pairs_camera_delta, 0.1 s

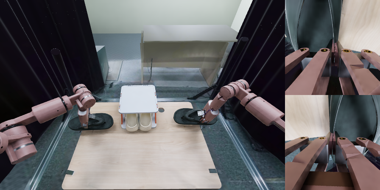R 375 167 864, 2 55 84, 6 -84 55, 1. L -350 193 841, -22 66 72, 13 75 -65, 1. Base. Camera 789, 0 -74 -68

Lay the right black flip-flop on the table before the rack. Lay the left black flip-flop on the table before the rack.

R: position x=-10 y=+5 z=-5 rotation rx=-0.4 ry=+1.7 rz=+1.6 grip=-1 | L: position x=+7 y=+4 z=-5 rotation rx=-0.5 ry=-2.0 rz=-2.1 grip=-1 | base forward=+0 left=+0 turn_left=+0.0
